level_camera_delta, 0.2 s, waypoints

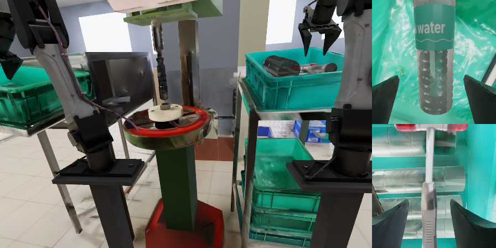R 473 11 715, 11 89 44, 97 0 -24, 56. L -657 14 650, -65 76 -6, -18 -7 98, 87. Camera 277, -3 34 94, 100 7 0

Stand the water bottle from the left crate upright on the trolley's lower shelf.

R499531497486501504499 L471513496511500491500
